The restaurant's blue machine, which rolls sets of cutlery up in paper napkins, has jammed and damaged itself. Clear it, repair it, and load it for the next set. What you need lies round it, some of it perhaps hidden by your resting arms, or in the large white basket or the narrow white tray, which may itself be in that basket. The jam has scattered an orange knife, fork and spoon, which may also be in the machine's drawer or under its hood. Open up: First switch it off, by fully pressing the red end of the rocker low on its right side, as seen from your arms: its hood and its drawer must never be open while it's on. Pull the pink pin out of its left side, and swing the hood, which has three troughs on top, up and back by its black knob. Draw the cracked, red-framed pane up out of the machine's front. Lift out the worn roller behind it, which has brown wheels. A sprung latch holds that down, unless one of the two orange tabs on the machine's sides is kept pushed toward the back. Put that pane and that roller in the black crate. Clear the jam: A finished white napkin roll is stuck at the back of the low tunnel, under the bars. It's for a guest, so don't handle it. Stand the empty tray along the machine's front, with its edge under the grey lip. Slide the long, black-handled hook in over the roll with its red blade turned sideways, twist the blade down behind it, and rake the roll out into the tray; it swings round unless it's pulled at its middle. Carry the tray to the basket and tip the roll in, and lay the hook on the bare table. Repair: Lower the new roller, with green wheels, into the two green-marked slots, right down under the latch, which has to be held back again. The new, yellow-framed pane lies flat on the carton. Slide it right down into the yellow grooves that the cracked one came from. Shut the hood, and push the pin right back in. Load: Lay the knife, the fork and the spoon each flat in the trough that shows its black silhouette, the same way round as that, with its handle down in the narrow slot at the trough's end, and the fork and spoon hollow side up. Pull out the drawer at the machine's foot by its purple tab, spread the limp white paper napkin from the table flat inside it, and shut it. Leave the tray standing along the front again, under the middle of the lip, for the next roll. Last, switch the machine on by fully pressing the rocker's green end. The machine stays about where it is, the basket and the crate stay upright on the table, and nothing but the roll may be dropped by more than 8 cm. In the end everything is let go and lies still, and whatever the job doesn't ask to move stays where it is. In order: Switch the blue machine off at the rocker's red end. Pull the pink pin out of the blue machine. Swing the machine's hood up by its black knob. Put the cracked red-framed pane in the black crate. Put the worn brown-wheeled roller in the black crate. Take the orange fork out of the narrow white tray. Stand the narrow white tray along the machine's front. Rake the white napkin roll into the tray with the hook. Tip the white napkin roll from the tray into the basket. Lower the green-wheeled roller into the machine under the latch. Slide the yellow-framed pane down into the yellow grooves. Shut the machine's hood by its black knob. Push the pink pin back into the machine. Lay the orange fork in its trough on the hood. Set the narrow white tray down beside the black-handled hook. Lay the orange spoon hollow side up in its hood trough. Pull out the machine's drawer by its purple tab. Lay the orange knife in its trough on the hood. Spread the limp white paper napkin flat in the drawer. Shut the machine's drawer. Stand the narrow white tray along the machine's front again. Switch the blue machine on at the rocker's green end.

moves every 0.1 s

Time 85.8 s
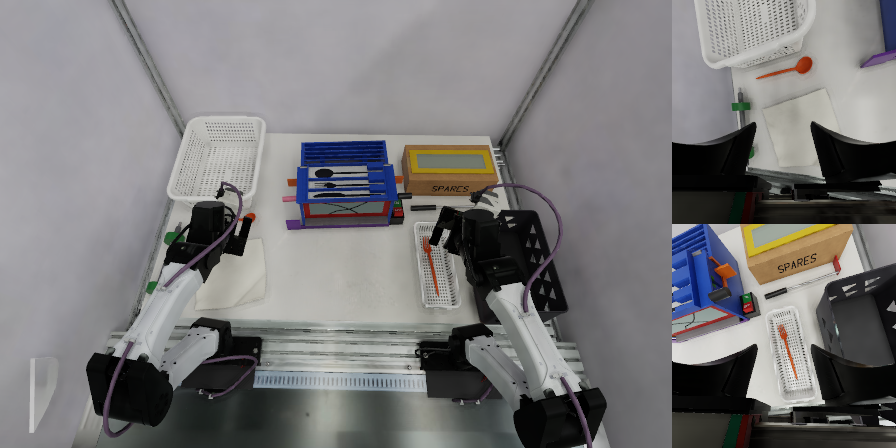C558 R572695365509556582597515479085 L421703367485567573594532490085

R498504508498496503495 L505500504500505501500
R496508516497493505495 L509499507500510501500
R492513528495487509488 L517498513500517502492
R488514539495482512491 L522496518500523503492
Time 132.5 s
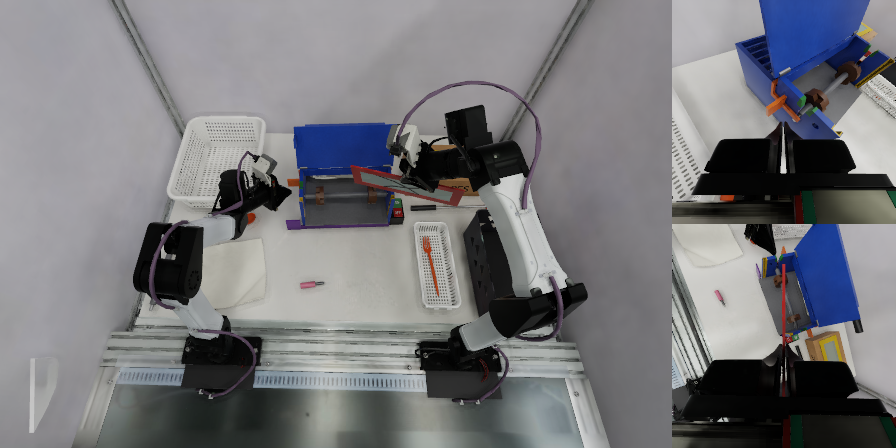C558 R534657378433563540530473592004 L464708408565528571576482437000

R557496490503524492497
R557497490503524492497
R557500490503524493497
R557502489503524493497
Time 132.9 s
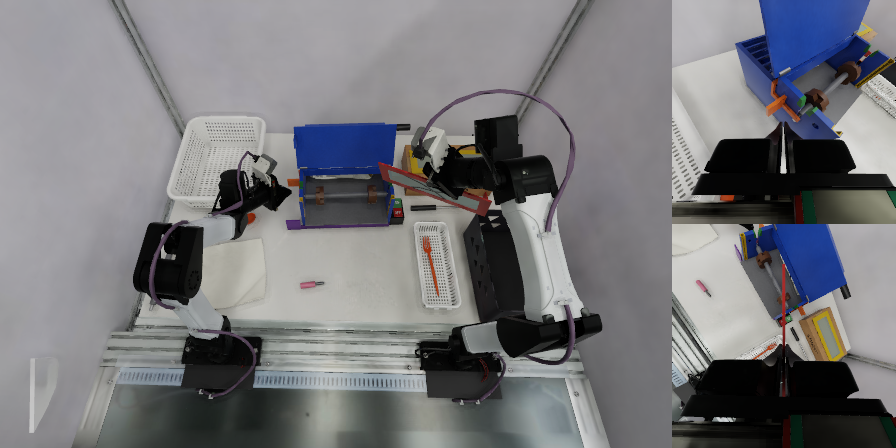C558 R550654374446564554545468583004 L464708408565528571576482437000

R556504488503524493497
R556505487503524493497
R556507488503524493497
R557510489504524493497
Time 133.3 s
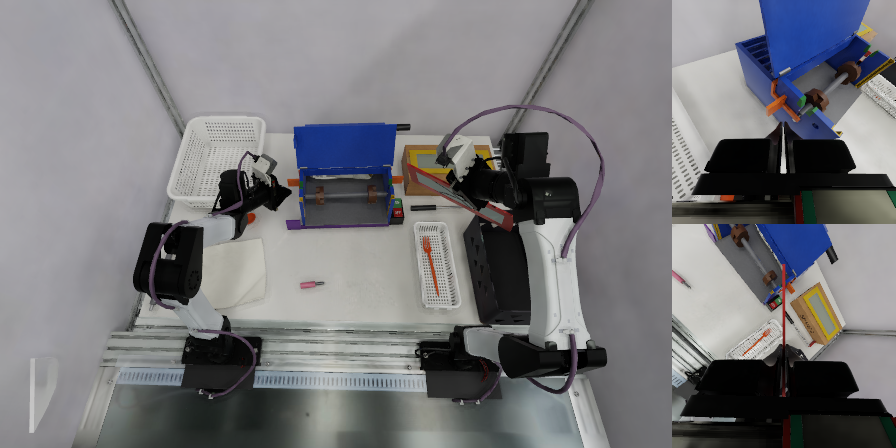C558 R564654369459565564558464573004 L464708408565528571576482437000

R554512490504524493497
R554514492504523492497
R554512495506523491497
R553511499506522491497
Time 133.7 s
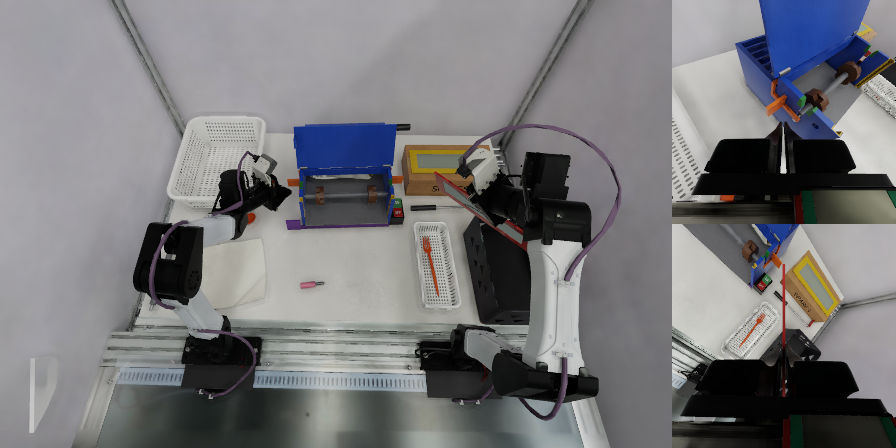C558 R577659364474566570570462561004 L464708408565528571576482437000

R554513499507522490497
R555514500507522490497
R554514500507521490497
R554514500507521489497
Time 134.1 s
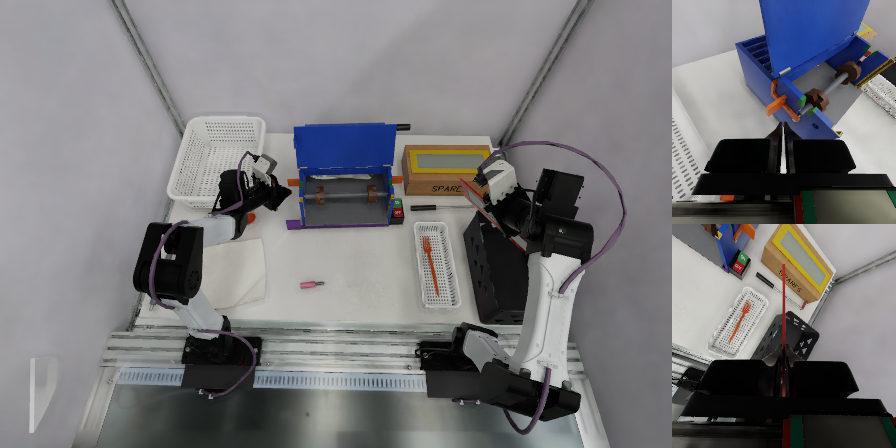C558 R589665361490566575578459547004 L464708408565528571576482437000

R554514501507521488497
R553515500506521488497
R555516500506522488497
R554515500506522488497
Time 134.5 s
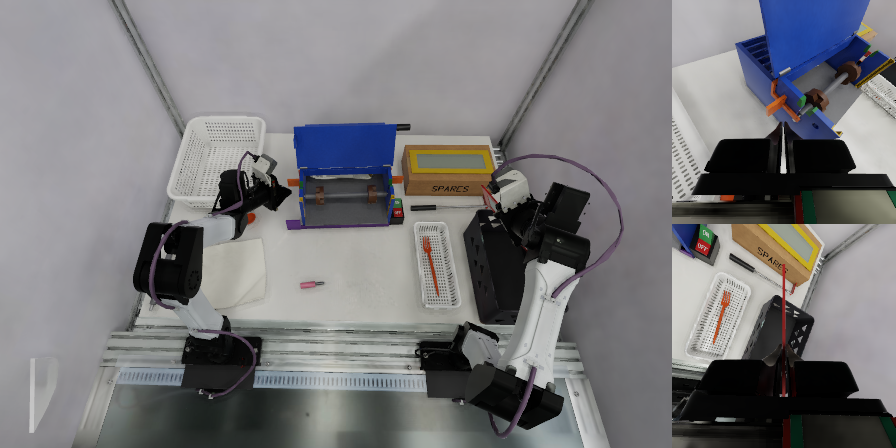C558 R601673360505565576583455534004 L464708408565528571576482437000

R552513500506521488497
R543507500506517488497
R539503500506515489497
R536501500506514489497
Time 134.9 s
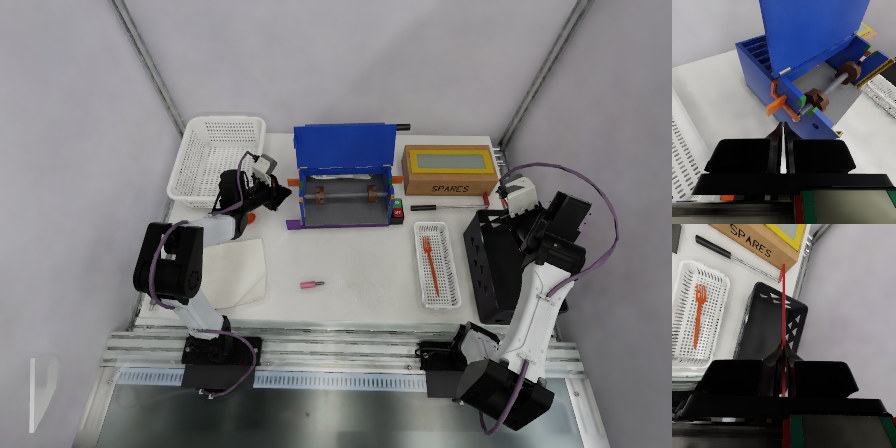C558 R609678360516564575584451524004 L464708408565528571576482437000

R534501499505514490497
R532502498505513491497
R529501498504512491497
R527500497504512492497
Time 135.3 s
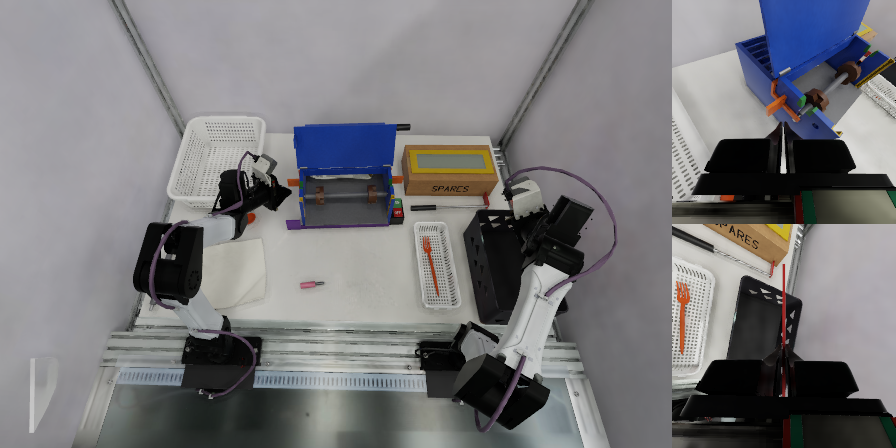C558 R614680359522562575584449518004 L464708408565528571576482437000

R526499497504511492497
R525499497504511492497
R526501496504512492497
R523499497503511492497
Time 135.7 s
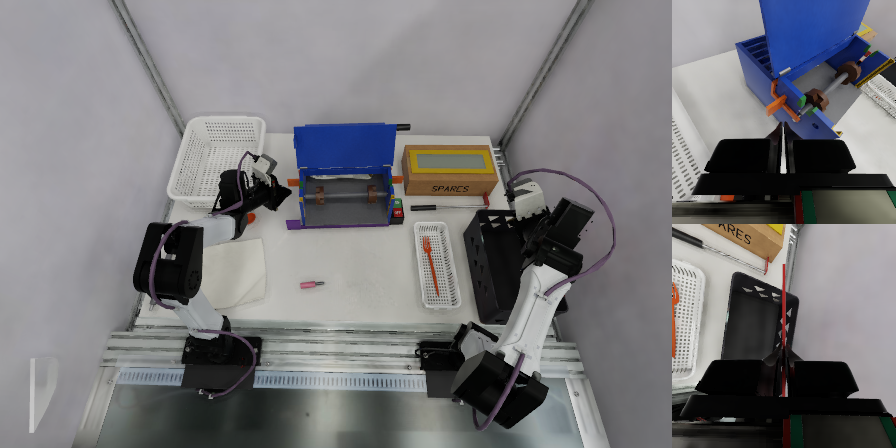C558 R616682359526562574584447515004 L464708408565528571576482437000

R520497497503510493497
R519495497503509493497
R517495497503508494497
R517496497503508494497
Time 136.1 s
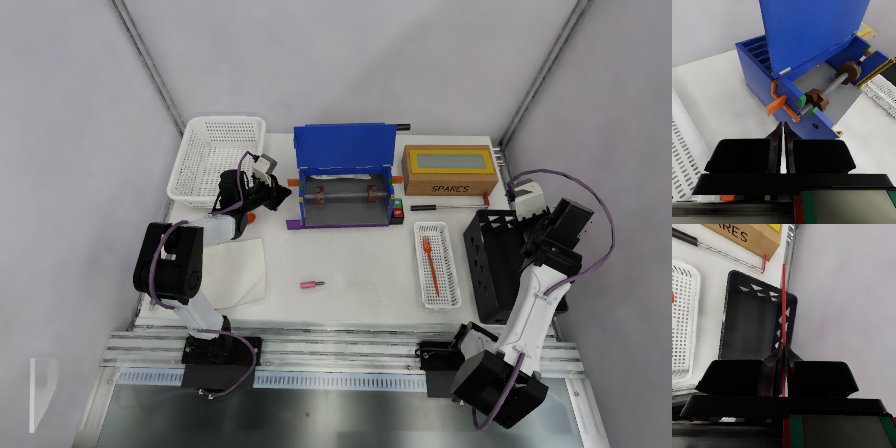C558 R617682359527561574583446514004 L464708408565528571576482437000

R516496497503508494497
R514496497503507495497
R511495498502506496497
R507495499502504497497
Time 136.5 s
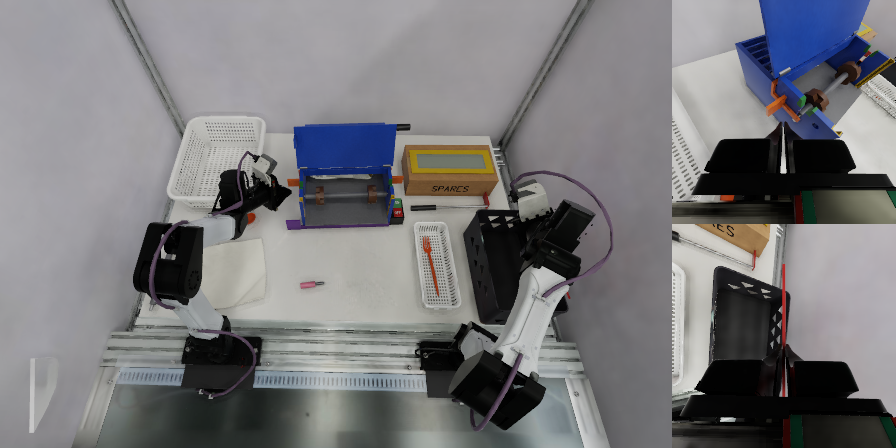C558 R620681359534558574581442509004 L464708408565528571576482437000

R504498500
hold
R499501500
R498501500
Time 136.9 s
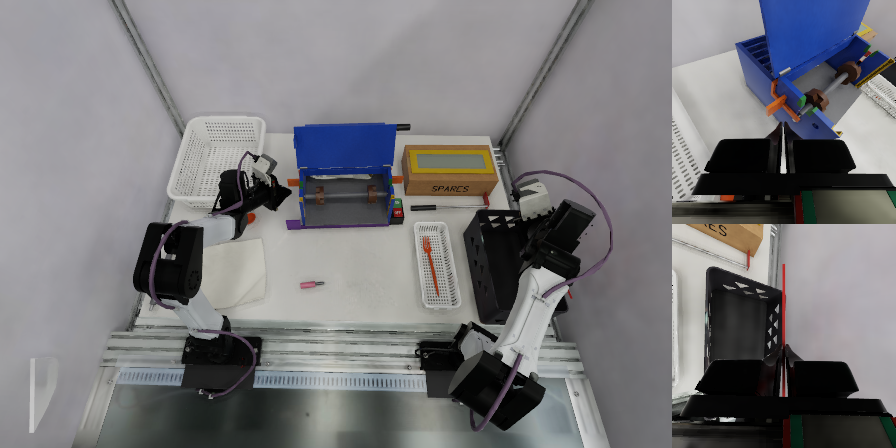C558 R621680359536557574581441506004 L464708408565528571576482437000

R498501500
R498501500
R498501500
R498501500
R498501500
R498501500
hold
R497502500
R494503499
R491506499
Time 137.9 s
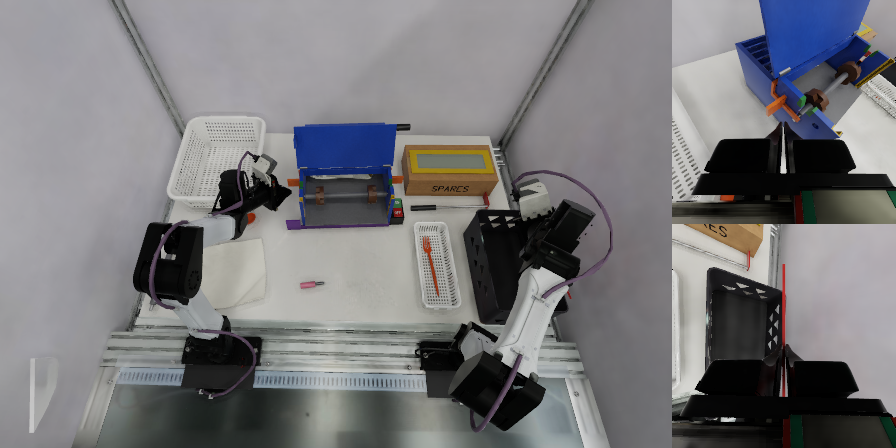C558 R621681359536557574581441506004 L464708408565528571576482437000

R487509499
R490514499
R495517499
R500519500
